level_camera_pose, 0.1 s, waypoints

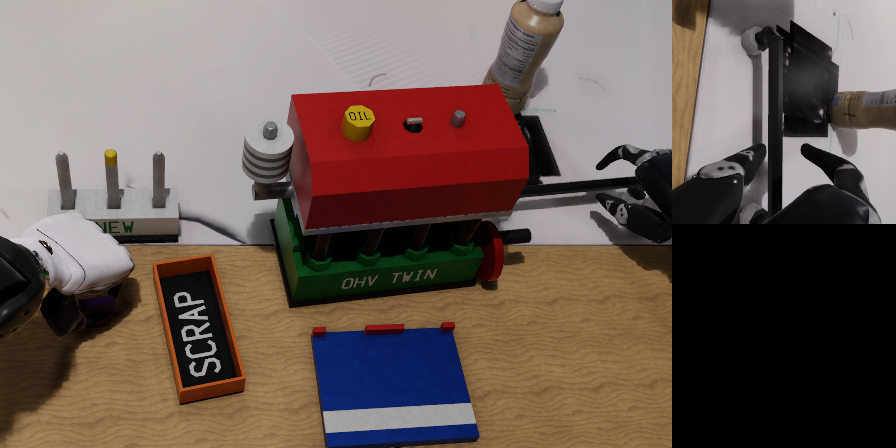R 425 696 640, -48 67 57, -17 -71 68, 26, tips -1 92 171, -1 139 178, -14 100 120, -32 100 119, -50 103 119. L -118 745 443, 1 100 0, 49 0 87, 40, tips -1 94 166, -5 149 175, 7 102 116, 26 106 115, 44 111 111. Camera 759, 13 78 61, 99 -16 0
R606674410452567557483429568026t500500500i500500500m500500500r500500500l500500500 L471686361501600500549500587040t500500500i500500500m500500500r500500500l500500500

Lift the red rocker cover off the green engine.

R606674410452566557483429568032t500501500i500499500 L470678361501600499548500588046t500501500
